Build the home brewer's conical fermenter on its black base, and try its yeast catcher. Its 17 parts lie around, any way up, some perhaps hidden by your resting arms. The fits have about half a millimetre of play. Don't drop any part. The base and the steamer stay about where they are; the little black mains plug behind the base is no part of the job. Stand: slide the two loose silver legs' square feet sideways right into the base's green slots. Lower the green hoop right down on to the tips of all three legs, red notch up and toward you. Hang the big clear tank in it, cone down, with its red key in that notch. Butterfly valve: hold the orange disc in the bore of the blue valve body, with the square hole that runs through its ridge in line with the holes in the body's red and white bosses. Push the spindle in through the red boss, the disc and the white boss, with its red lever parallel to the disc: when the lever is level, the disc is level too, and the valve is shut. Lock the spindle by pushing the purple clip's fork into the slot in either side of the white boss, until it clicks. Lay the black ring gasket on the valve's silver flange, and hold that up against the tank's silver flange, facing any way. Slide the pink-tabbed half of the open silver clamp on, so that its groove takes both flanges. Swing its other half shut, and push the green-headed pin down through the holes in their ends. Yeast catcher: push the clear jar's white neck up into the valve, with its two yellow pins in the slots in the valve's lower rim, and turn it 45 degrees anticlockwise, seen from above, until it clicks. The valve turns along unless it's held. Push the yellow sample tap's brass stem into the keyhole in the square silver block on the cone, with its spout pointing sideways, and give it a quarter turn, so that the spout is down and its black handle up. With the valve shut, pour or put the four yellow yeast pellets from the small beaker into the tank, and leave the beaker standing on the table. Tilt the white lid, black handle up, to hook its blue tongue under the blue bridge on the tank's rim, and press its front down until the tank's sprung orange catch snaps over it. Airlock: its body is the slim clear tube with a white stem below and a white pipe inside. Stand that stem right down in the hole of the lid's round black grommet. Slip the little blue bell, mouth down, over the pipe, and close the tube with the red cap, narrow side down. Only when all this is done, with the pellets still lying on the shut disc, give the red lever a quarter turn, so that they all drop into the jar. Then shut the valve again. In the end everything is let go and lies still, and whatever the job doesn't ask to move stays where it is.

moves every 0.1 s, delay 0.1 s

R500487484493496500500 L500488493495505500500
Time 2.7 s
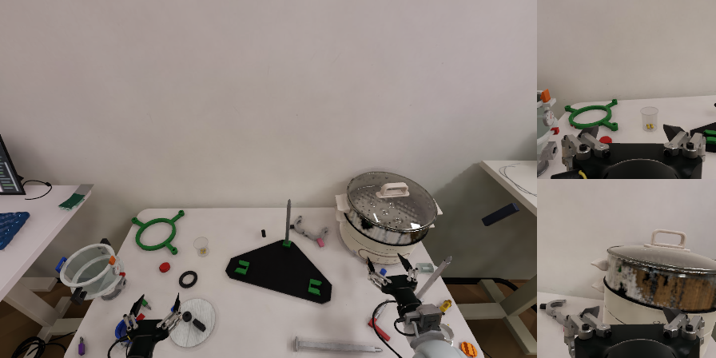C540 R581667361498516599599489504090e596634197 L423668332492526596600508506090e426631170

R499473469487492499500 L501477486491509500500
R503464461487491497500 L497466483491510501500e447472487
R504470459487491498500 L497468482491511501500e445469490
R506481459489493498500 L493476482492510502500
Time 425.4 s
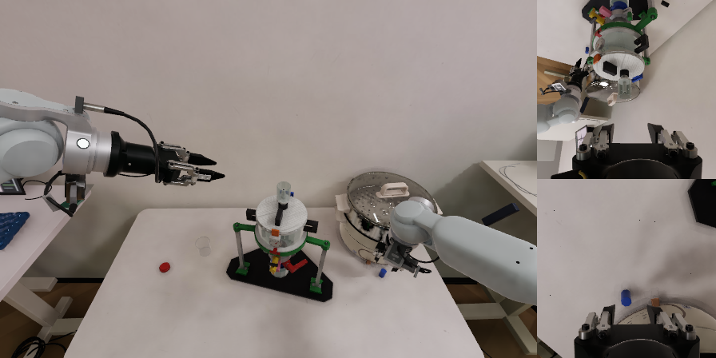C540 R590689362514597520422498563046e619585272 L472579352576549543451500587048e359544251

R503508501
R502506500
R503503500
R502502500
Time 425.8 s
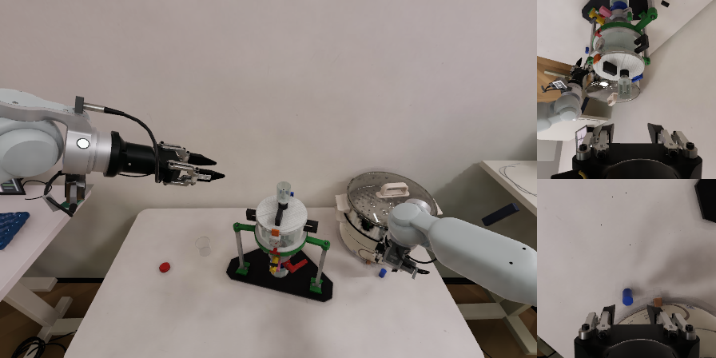C540 R591691363515597520422499562046e618586273 L472579352576549543451500587048e359544251

R501502500
hold
R501501499
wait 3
R503509501501498498493
R504515501502496498493
R503518499501496499495
R502514499
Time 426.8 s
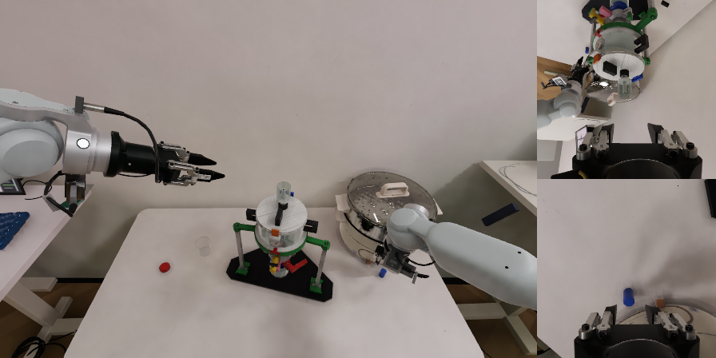C540 R592695363516596523419500559040e618587273 L472579352576549543451500587048e359544251

R502510501
R500509502
R501508502500499499500
R500508501
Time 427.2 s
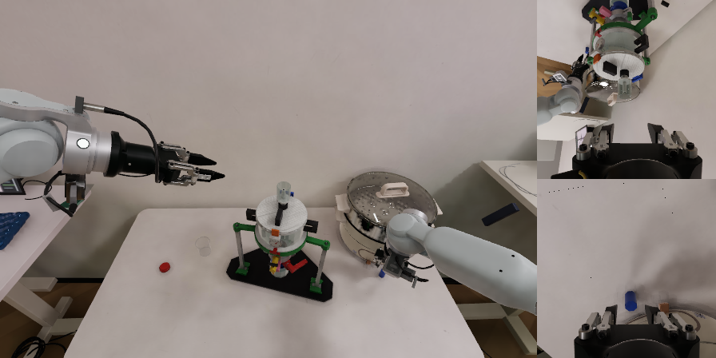C540 R593699364517596523419500558040e617588273 L472579352576549543451500587048e359544251

R500508501
R500506501
R500504501
hold
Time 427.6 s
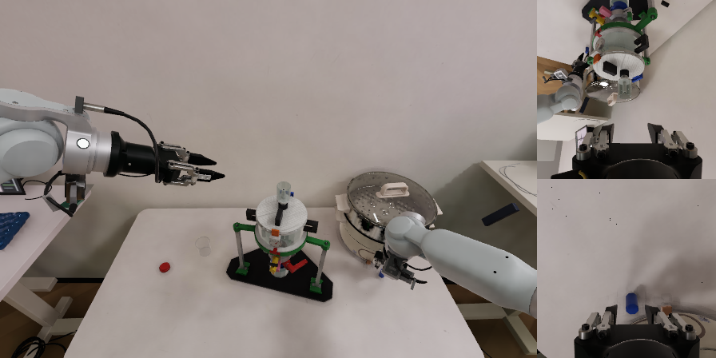C540 R594701364517596523419501558040e616589274 L472579352576549543451500587048e359544251

hold
hold
hold
R499500500500500500460
R500500500500500500460
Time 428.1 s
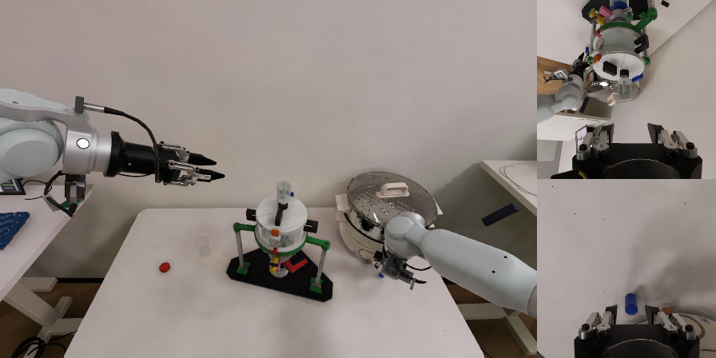C540 R593701364517596523418501558029e616590274 L472579352576549543451500587048e359544251

R500500500500500500471
R500500500500500500483
R500500500500500500483
R500500500500500500483
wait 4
R500482500
R499465500
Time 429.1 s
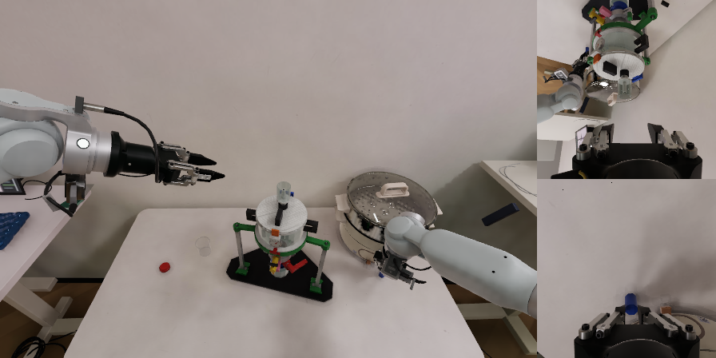C540 R593701363517596522418502558017e616588274 L472579352576549543451500587048e359544251

R488451504
R477448506502499501490
R466449506501497501490
R464450506501497501490
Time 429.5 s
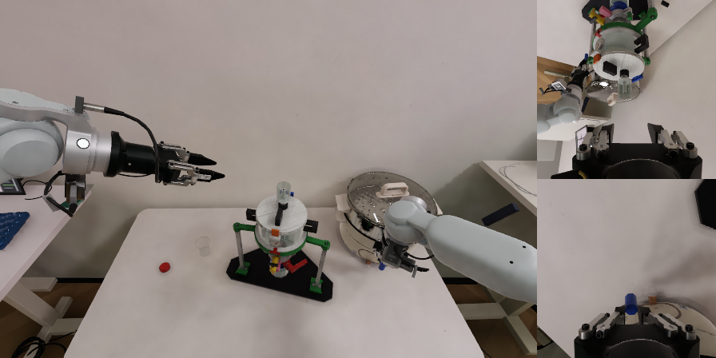C540 R586683363517596522418502557017e618583274 L472579352576549543451500587048e359544251

R462449507502496501490
R462448507502495501490
R463447507501495501490
R464447507501495501490
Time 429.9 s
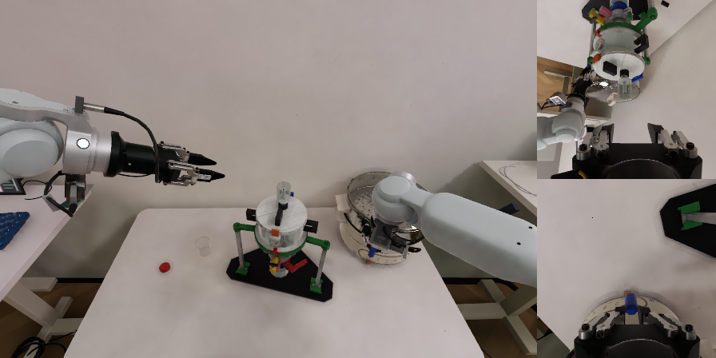C540 R573664364515596522415501553017e616578278 L472579352576549543451500587048e359544251

R463448508502494501490
R462449507502494500490e487469517
R460450506501494500490e484464519
R462448507501495499490
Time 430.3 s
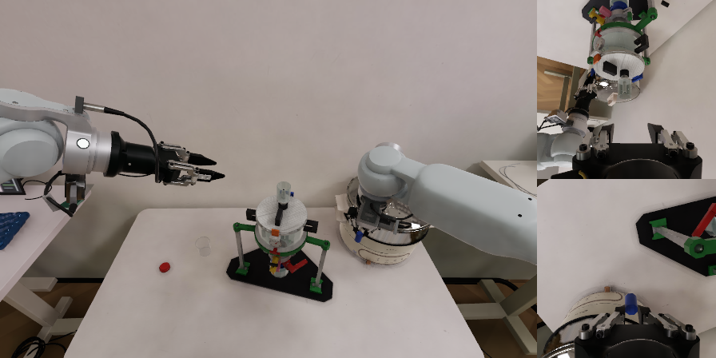C540 R557644366513597523411501546017e610568285 L472579352576549543451500587048e359544251

R460450507502495500490
R458452506502495501490
R458453505501495501490e475453515
R461452507501496499490e471448513
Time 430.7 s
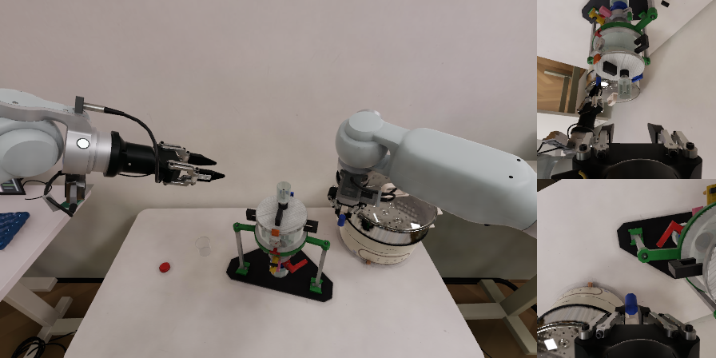C540 R542630366510597523408500540017e603557290 L472579352576549543451500587048e359544251

R462450508502496499490
R460451506502496499490
R460453505501496500490e465454505
R460453505501496499490
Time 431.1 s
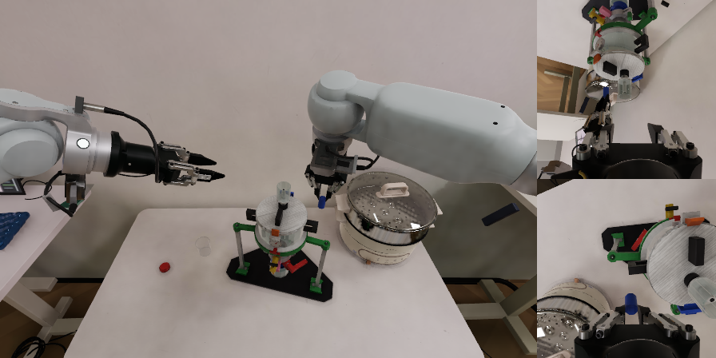C540 R527613368508597523406500535017e591541295 L472579352576549543451500587048e359544251

R461452506502497499490
R459454504502497500490
R470471504502497499490e468466495
R481487504502497499490e477475495
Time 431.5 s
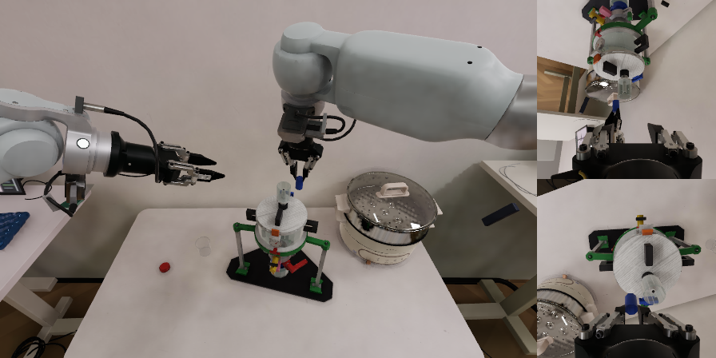C540 R512598369507597524405499531017e579528296 L472579352576549543451500587048e359544251

R490497503501497499490
R492497502
R492498501e487485494
R492499501500498500490e485481492
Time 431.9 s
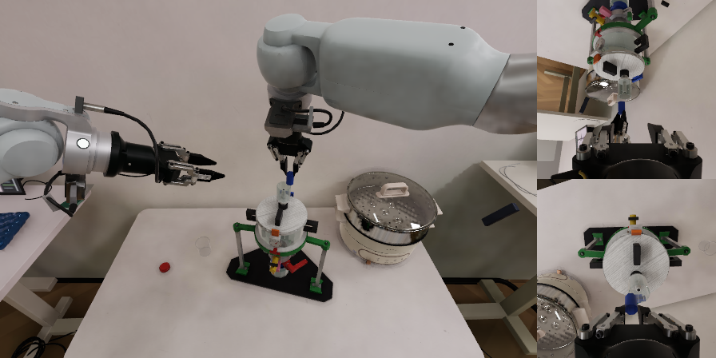C540 R507598370506597524404499528017e573522295 L472579352576549543451500587048e359544251

R495496502
R494496502501499499490
R495498501
R497499501e492489494
